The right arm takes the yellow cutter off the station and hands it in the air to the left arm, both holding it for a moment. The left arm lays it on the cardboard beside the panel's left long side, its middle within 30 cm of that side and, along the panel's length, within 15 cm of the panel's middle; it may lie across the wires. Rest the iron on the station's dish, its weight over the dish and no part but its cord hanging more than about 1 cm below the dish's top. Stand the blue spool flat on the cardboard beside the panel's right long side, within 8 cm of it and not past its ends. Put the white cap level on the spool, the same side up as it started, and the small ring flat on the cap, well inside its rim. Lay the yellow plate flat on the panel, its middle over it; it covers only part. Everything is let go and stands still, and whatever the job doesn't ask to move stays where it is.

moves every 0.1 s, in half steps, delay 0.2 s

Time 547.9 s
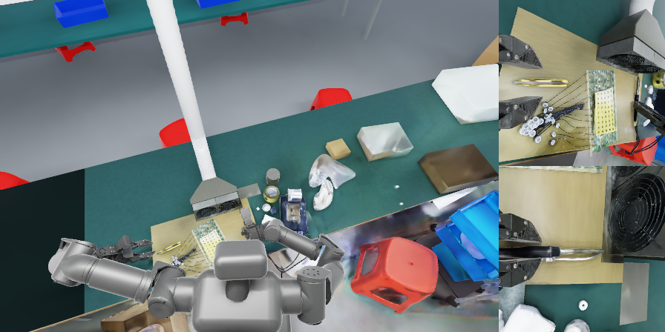C559 R498852367483589542593500537024e581782307 L382828333563571532545500411043e363714291

R500482496
R502460494
R502450498
R502450504
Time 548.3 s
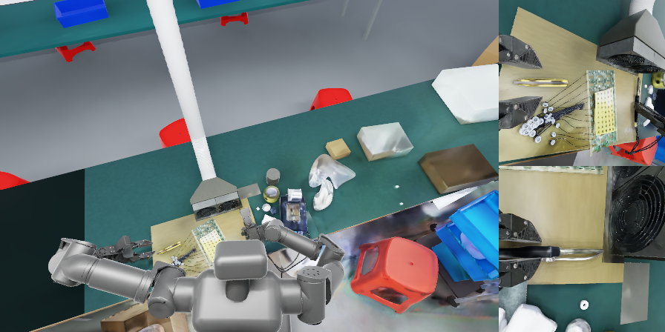C559 R498851366483589542593500537024e581781307 L382828333563571532545500411043e363714291

R502470504
R500486506e498504496
R502496504e496506496
hold
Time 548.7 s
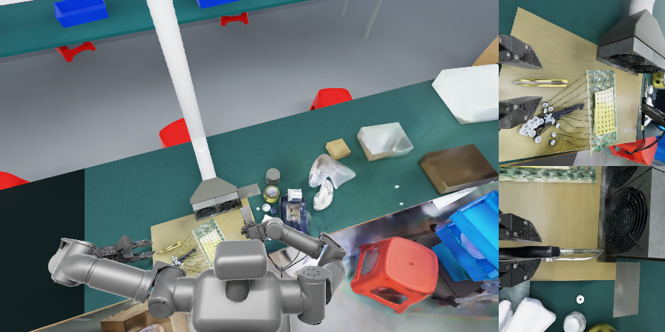C559 R498844366483589542593500537024e582780308 L382828333563571532545500411043e363714291

hold
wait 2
R510490501500508500490
R520482498500518500490
R529474490500526502490
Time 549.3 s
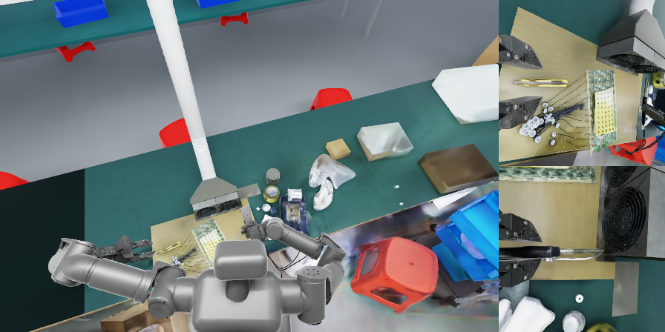C559 R498843366484589542593500536024e582781307 L382828333563571532545500411043e363714291

R535468487500532502490
R537466487500536500490
R537466487498536502490
R535468487498536502490
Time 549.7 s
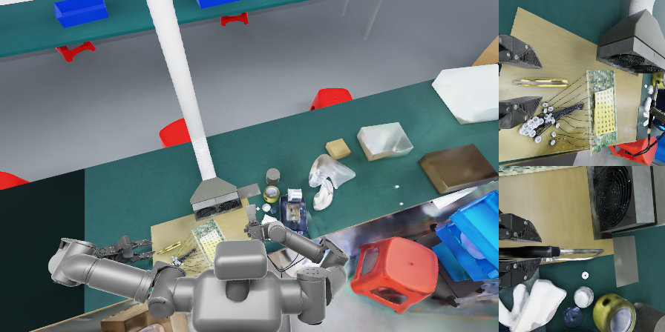C559 R505837365493589546599499516024e584781304 L382828333563571532545500411043e363714291

R539468489500536502490e561386593
R552466498502534496490
R556468502502532494490
R552470504504532494490
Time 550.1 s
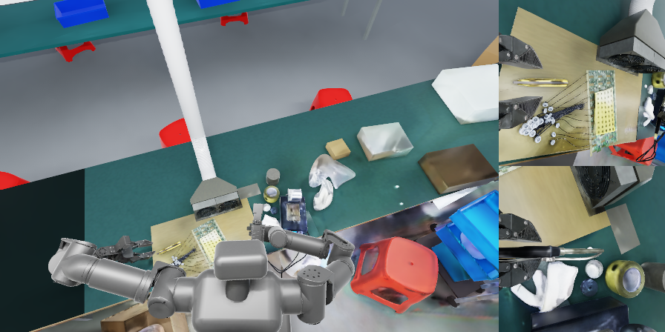C559 R512831362503590544599502488024e590771311 L382828333563571532545500411043e363714291

R550472506504534494490e484388573
R552478508502532496490
R551480510502532496490
R554488508500536498490e484444527
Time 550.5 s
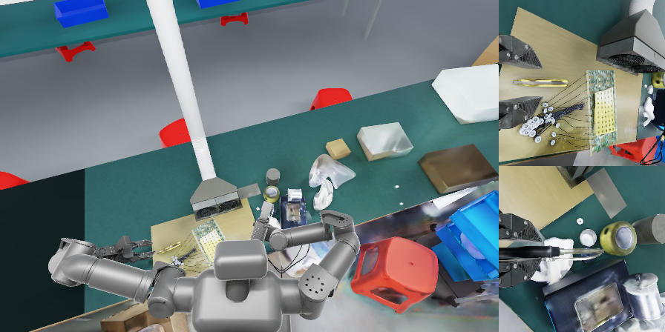C559 R523826362516589542593501462024e591749327 L382828333563571532545500411043e363714291

R551490514502534498490
R557494516502534498490
R561498519500536498490
R566498527500532500490
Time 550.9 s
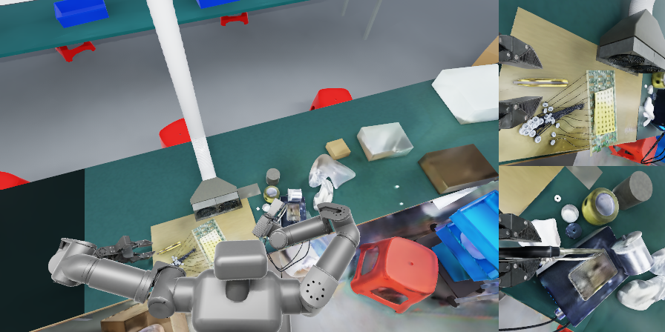C559 R533824364527589536580500440024e589739331 L382828333563571532545500411043e363714291

R568498533502528500490
R560498531502522500490e517476493
R553500536500512500490e517468493
R557496546500506498490
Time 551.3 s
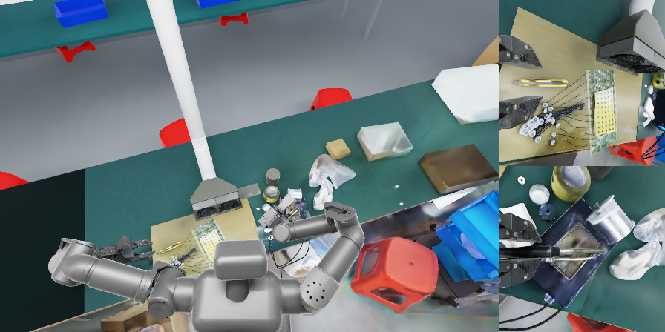C559 R546824369534589530565500424024e593737329 L382828333563571532545500411043e363714291

R560496549502506498490
R549512542
R541528535
R525532516e496496504
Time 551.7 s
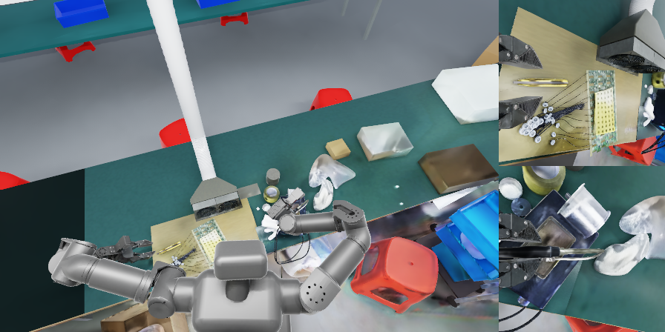C559 R557825377536589529562500422024e597733327 L382828333563571532545500411043e363714291

R510526501e489494509
R502510500500500498528
R502504500500500500528
R502500500500500500523
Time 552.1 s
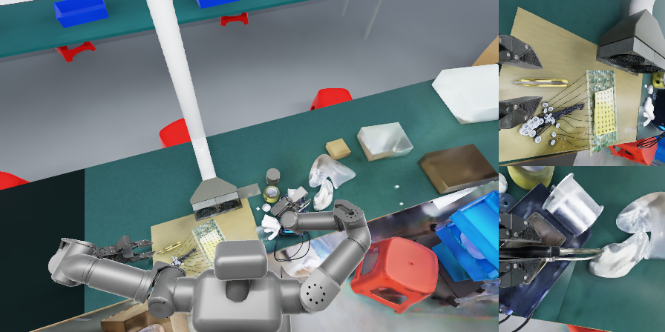C559 R560830380536589528562500421026e597733327 L382828333563571532545500411043e363714291

R502500500498500500508
hold
hold
hold
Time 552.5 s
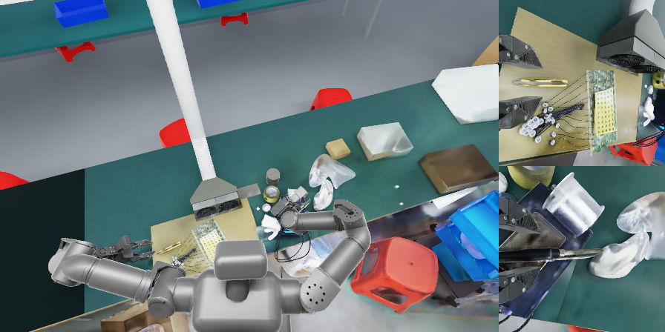C559 R561831380536589528562500421050e597732327 L382828333563571532545500411043e363714291

hold
R496478496
R491456491
R484446493
R486448495
R492470499e496472504
